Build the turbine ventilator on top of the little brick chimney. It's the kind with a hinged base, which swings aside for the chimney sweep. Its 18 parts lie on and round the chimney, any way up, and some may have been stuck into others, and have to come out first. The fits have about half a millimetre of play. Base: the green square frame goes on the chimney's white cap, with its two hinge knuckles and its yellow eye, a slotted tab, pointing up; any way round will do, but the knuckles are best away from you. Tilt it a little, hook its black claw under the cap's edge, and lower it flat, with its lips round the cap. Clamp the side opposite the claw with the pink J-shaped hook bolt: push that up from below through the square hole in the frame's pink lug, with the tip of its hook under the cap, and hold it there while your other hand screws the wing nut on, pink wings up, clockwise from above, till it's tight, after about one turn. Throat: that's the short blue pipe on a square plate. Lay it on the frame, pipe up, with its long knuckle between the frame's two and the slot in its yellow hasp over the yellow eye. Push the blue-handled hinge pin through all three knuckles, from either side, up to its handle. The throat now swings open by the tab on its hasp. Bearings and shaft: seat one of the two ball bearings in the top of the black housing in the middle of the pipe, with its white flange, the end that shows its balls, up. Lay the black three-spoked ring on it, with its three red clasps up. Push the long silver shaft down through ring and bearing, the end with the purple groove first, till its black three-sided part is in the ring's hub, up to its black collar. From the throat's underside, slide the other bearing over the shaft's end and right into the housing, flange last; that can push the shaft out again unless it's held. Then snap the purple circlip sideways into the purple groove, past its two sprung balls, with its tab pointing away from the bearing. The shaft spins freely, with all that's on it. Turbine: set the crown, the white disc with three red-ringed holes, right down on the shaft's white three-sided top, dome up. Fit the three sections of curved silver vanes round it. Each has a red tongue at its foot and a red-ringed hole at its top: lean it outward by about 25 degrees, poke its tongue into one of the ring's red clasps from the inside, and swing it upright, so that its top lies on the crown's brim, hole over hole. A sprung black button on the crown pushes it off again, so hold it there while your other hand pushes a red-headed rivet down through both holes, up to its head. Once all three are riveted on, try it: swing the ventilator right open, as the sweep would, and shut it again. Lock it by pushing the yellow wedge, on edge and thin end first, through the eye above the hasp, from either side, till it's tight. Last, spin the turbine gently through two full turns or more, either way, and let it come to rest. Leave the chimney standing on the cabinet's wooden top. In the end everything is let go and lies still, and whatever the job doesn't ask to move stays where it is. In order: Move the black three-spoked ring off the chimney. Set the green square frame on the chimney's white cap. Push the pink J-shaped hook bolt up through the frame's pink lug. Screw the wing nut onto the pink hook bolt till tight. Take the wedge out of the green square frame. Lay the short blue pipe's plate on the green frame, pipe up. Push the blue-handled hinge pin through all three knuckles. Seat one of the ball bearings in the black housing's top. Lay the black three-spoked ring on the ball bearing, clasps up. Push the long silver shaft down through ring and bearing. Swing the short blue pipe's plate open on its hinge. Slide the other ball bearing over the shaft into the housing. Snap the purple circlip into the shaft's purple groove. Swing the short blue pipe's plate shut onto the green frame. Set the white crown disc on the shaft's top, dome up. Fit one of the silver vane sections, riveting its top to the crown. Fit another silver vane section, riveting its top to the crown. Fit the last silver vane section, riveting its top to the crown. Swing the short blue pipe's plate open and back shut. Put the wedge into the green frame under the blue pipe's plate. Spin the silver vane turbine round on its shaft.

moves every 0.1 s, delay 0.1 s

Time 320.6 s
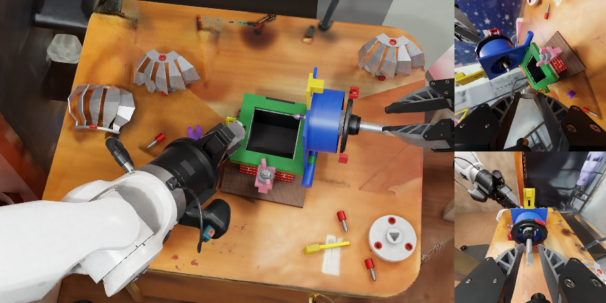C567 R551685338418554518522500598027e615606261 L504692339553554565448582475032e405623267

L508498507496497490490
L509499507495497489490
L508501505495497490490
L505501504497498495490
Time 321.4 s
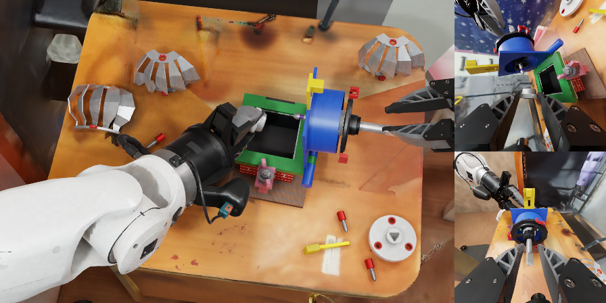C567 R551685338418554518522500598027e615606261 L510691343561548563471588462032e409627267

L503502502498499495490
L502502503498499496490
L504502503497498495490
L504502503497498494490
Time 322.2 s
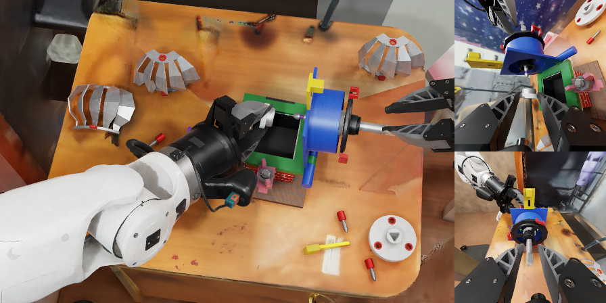C567 R551685338418554518522500598027e615606261 L514692345566542563486588455032e411631266

L501502502498499496490
L502502502498499496490
L502504501498498496490
L502503502498498495490
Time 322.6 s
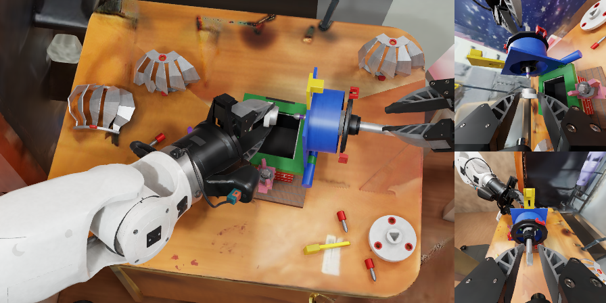C567 R551685338418554518522500598027e615606261 L515692346567540563493587452032e413632266

L502503501497499495490e503501502
L502503502498499496490e503500503
L503503502498499496490
L502502501498499497490
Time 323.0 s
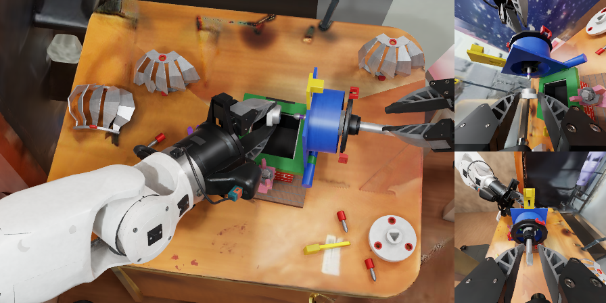C567 R551685338418554518522500598027e615606261 L516693346569537562500586449032e414633266

hold
hold
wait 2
R494505501500499501500
R490508502
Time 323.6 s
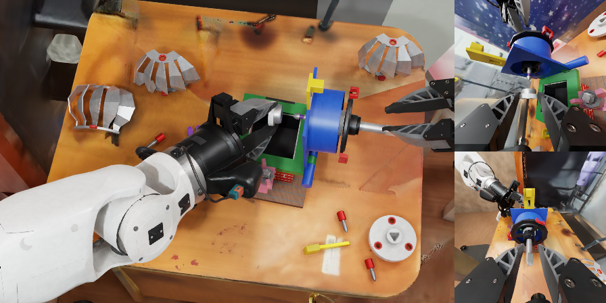C567 R551685338417553518521500598027e614607262 L516694346569537562501585448032e414633266

R489510500
R493508500500500501500
R494507500
R496506500
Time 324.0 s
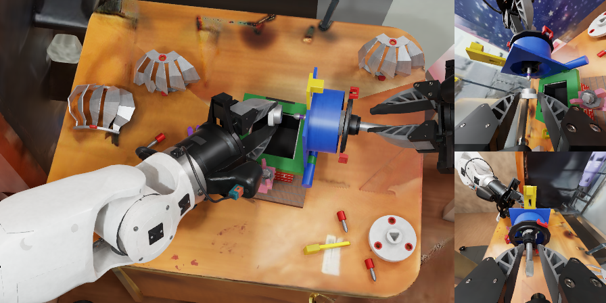C567 R547688339417553517520500598027e613608264 L516694346569537562501585448032e414633266

R495505500500501500493
R496505500500501500493
R495505499
R495504500
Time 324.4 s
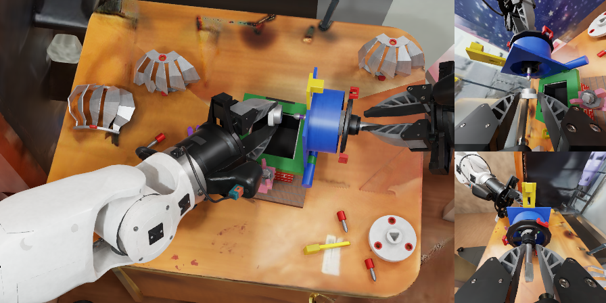C567 R545690339417552518521500598021e612610265 L516694346569537562501585448032e414633266

R497504500
R499503499
R500502499
hold
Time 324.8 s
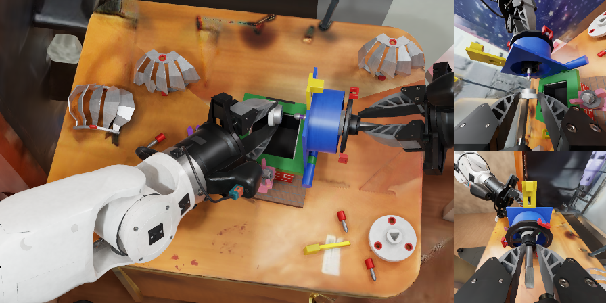C567 R544690339417552518521500598021e611610265 L516694346569537562501585448032e414634266

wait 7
L503500500
L506500500
L505500500
L504500500500500501490
L504500500
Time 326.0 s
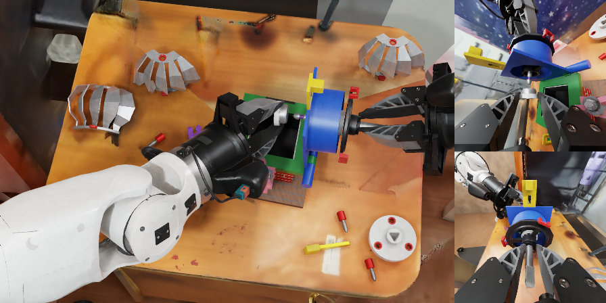C567 R544691339417552518521500598021e611610265 L518694346569537562501585448032e415634267

L506499499
L505499499
L505499499
L503500499
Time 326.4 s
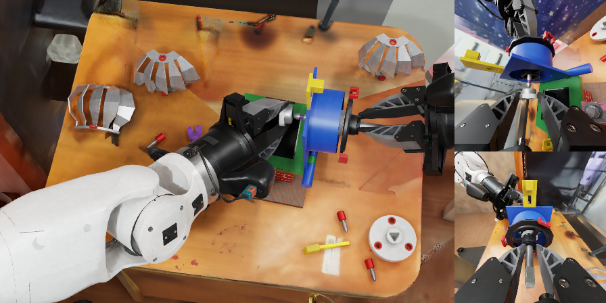C567 R544690339417552518521500598021e611610265 L520693346569537562501585448032e416635267

L503500499
L503500499
L503500498
L504500498
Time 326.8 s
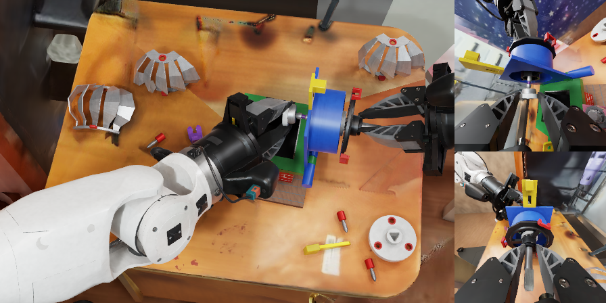C567 R544690339417552518521500598021e611610265 L521693346569537563501585448032e417635267

L505500498
L506499497
L505499497
L507499496
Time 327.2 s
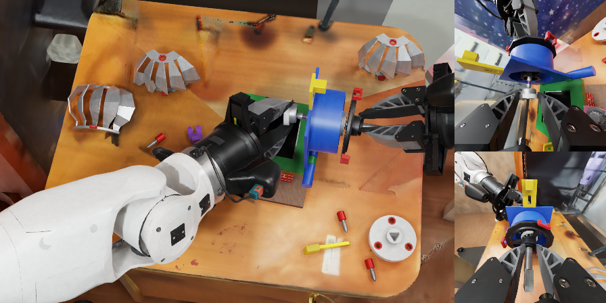C567 R544691339417552518521500598021e611610265 L521693346568537563501585448032e417635268

L508499495
L508498495
L509498495
L511498494
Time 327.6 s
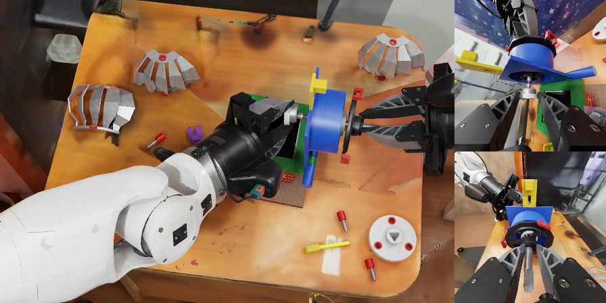C567 R544691339417552518521500598021e611610265 L521693346567538564501585448032e418635268

L511498494
L510497493
L510497493
L510497493
L510497493
L510497493
L510497493
L510497493
L510497493
L510497493
L510497493
L510497493
L510497493
L510497493
L508498494
L507498494500502500490
L505498495
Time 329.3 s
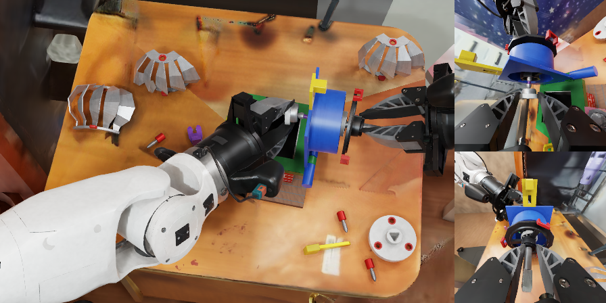C567 R544691339417553518521500598021e611610265 L522694347567538564501586448032e418635268

L504498495
L503498495
L502498496
L501499497
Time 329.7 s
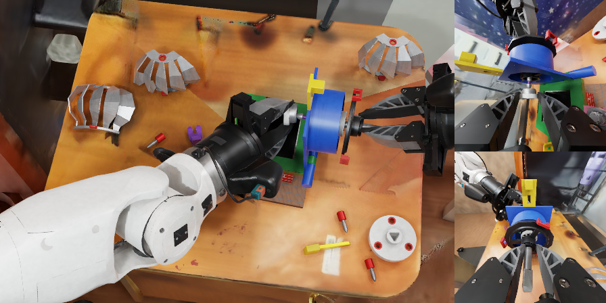C567 R544691339417552518521500598021e611610265 L521693346567538564501585448032e418635268

L500499498500500500490
L499500499
L498500499
L497500500
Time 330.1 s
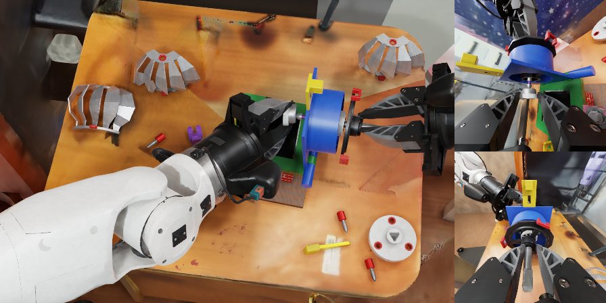C567 R544691339417552518521500598021e611610265 L521693346567538564501585448032e417635267

L496501500
L497500500
L498500500
hold
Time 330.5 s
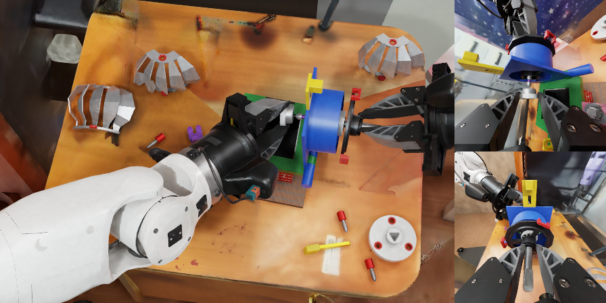C567 R544691339417552518521500598021e611610265 L520693346567538563501585448032e416635267

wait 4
L501499499500502499490
L502498498501504498490
hold
hold
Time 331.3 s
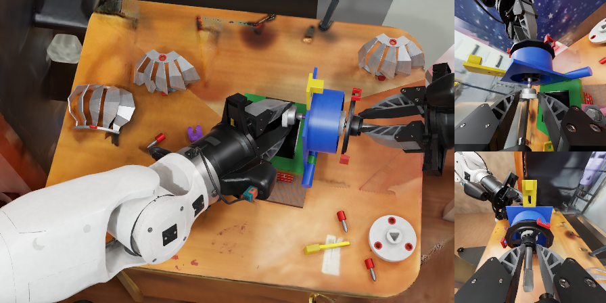C567 R544691339417552518521500598021e611610265 L520693345570536561501586448032e416634267

L501500500
L503500499
L503500499
L504499499
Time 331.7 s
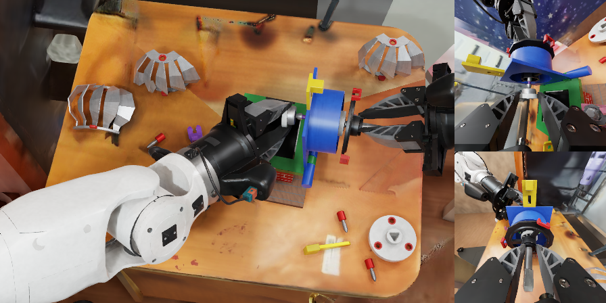C567 R544691339417552518521500598021e611610265 L521693345570536561501586449032e416634267

L504499499
L504499499
L504500499
L505500498
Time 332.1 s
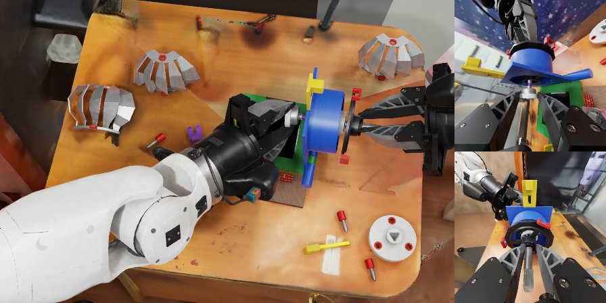C567 R544691339417552518521500598021e611610265 L522692345570536562501586449032e417635268

L505501498
L504501498
L504501499
L504501499
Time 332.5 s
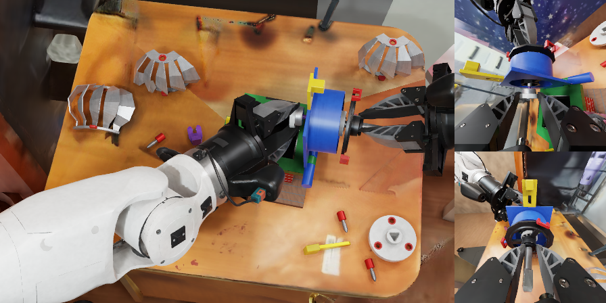C567 R544691339417552518521500598021e611610265 L523692345570536561501586449032e418635268

L505501498
L504501498
L503501498
L501501499
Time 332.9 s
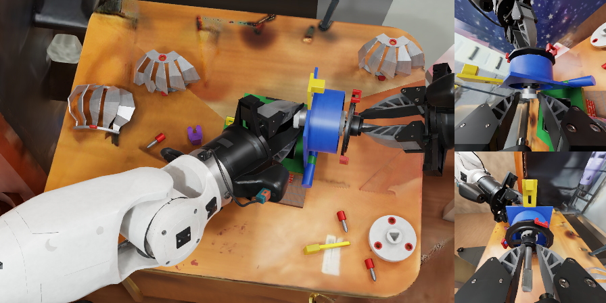C567 R544691339417552518521500598021e611610265 L524692345570536562501586449032e418635268

L501501499
L501501498
L501501498
L501501499
L501502499
L501502499
L501501499
L501501499
L501501499
L501501499
L501501499
hold
L500501499500499501490
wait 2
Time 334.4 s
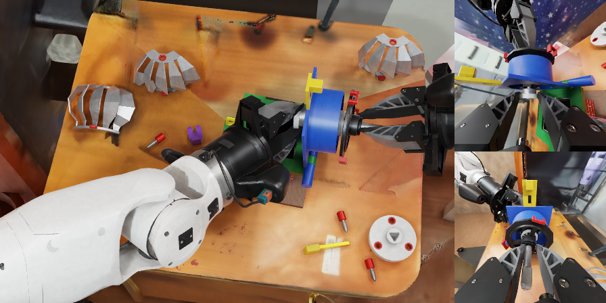C567 R544691339417552518521500598021e611610265 L524693345569537562500586449032e419636268

L502500499
L504500498
L504500498
L505499498
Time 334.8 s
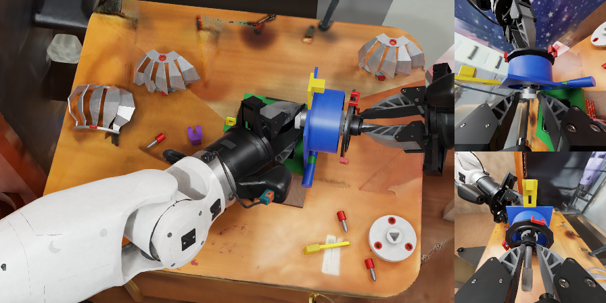C567 R544691339417552518521500598021e611610265 L525693345569537563500586449032e419636268

L505499498
L504499497
L504500497
L504500497
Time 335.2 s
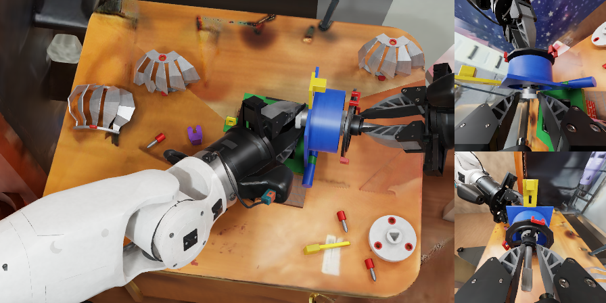C567 R544691339417552518521500598021e611610265 L525693345569537563500586449032e419636268

L504499497
L504499497
L504500497
L504500497
L504500497
L504500497
L504500497
L504500497
L504500497
L504500497
L504500498
L503500499
L503499499
L503498499
L502498498
L502498497
L503498496
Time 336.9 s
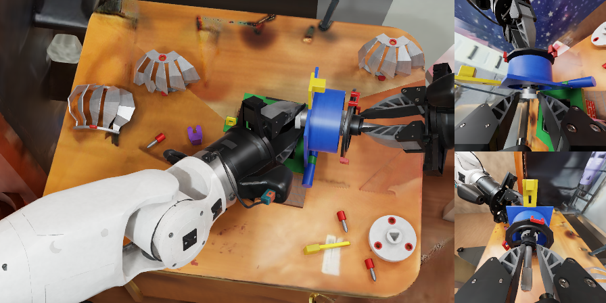C567 R544691339417552518521500598021e611610265 L525693345569537563500586449033e419636268

L503499496
L503501497
L503501497
L504501499
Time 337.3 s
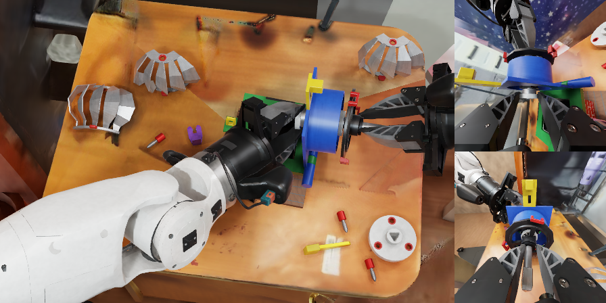C567 R544691339417552518521500598021e611610265 L525693344569537563500586449033e419636268

L504501500
L503500500
L503499500
L503499499
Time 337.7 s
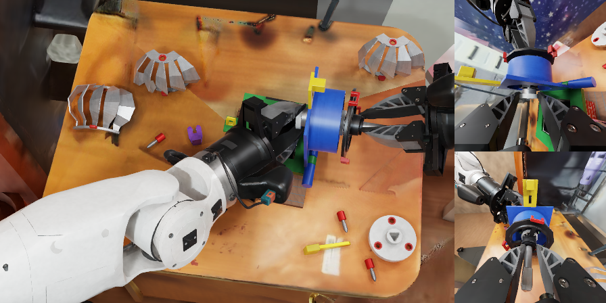C567 R544691339417552518521500598021e611610265 L525693345569537563500586449033e419636268

L502499498
L504499497
L505498498499500501490
L506498498
L506498498
L506498497
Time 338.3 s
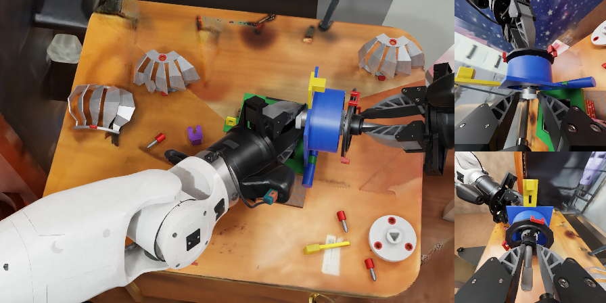C567 R544691339417552518521500598021e611610265 L525693345568538563500586449033e419636268

L505498497
L505498497
L506498498
L506498498
L505498497
L505498497
L505498497
L505499497
L505499497
L505498498
L505498498
L504499498
L502499498
L501499498
L501499499
L500498499499500499490
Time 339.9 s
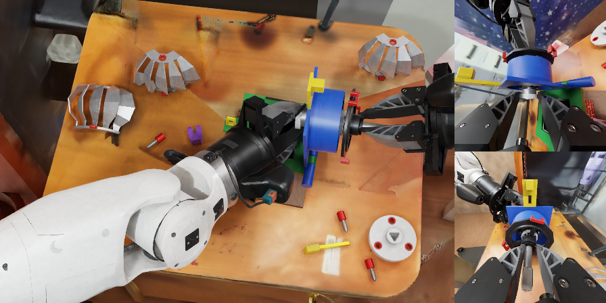C567 R544691339417552518521500598021e611610265 L525693345568538563500586449033e419636268

L499498499
L498498500500499499490
L498499501
hold
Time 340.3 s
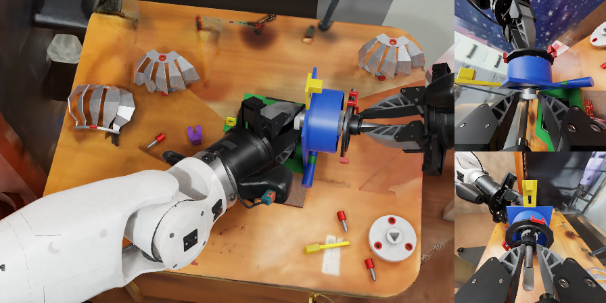C567 R544691339417552518521500598021e611610265 L525693344568538563500586448033e419636268

L499499501
L499499501
L499499501
L499499501
L499499501
L499499501
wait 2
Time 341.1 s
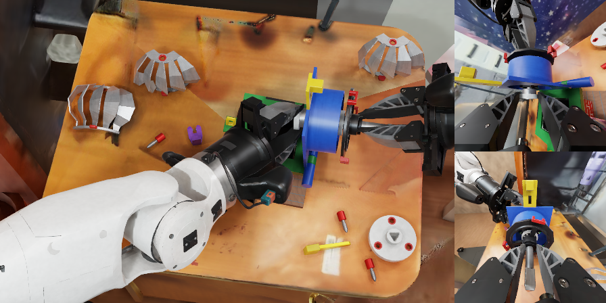C567 R544690339417552518521500598021e611610265 L524692344568538563501586448033e419636268

hold
L500499500500501498490
L499499500500501496490
hold
hold
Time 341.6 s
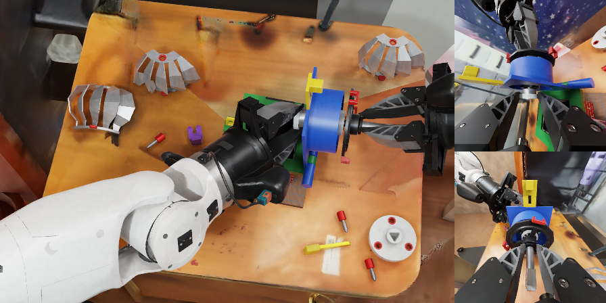C567 R544690339417552518521500598021e611610265 L524692344570535563503585448033e418636267

L501501500
hold
L502500499
L503500499
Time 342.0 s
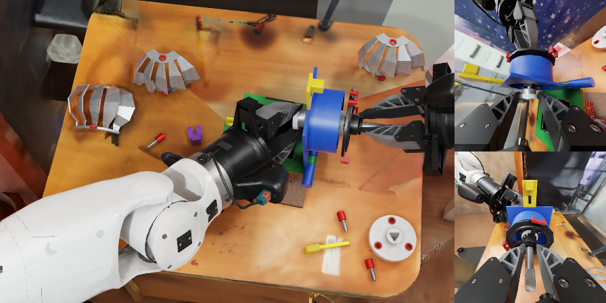C567 R544690339417552518521500598021e611610265 L524692344570535563504585448033e418636267

L503500499
L504500499500501501490
L504500499
L504499499500501502490
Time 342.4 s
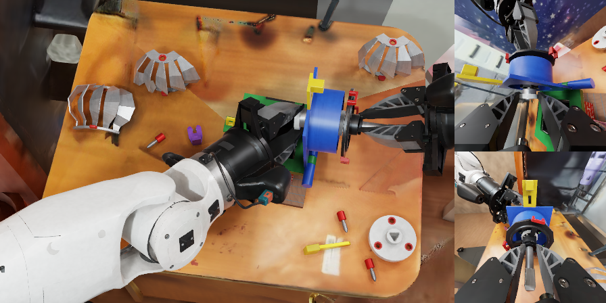C567 R544691339417552518521500598021e611610265 L525692344569536563503585448033e419636267

L504499499
L503499498
L503499498
L503499498
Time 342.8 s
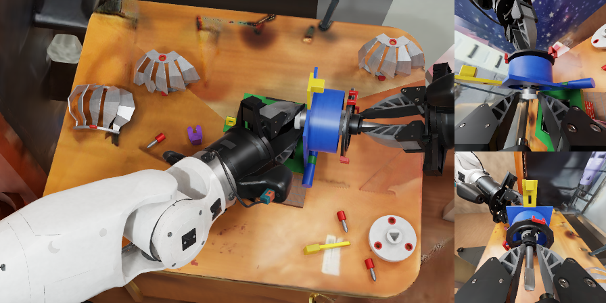C567 R544691339417552518521500598021e611610265 L525692344569537562502585448033e419636268

L503499499
L503499499
L502499499
L502500499
L502500499
L502499499
L502499499
L502499499
L502500499
L502500499
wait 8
L501500500501500500490
L502500500
L502500500501500500490
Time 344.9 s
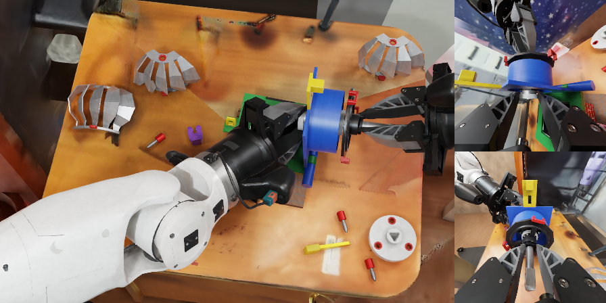C567 R544691339417552518521500598021e611610265 L526692344569536562501586449033e419636268

L502500500
hold
L501500500
L501500500
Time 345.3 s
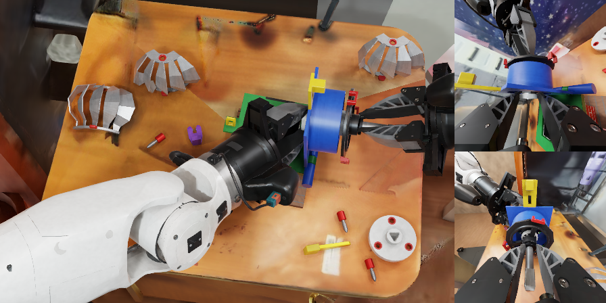C567 R544691339417552518521500598021e611610265 L527692344570536562501586449033e420636268

hold
hold
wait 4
R499501500500499501500
R498501501
